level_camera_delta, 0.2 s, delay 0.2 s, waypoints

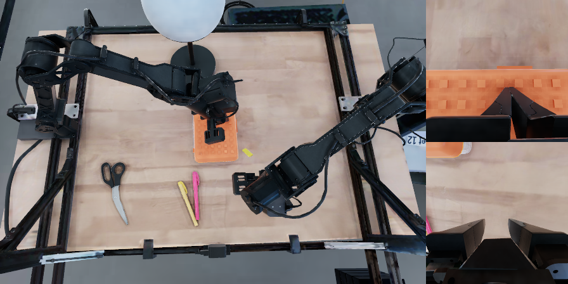R 129 754 108, -19 98 -1, 98 19 6, 33. L 42 730 300, 53 85 2, 5 -1 -100, 0. Camera 809, 1 95 30, 100 -1 0

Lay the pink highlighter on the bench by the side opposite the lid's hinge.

R374502506500500499501 L504513500501500501500
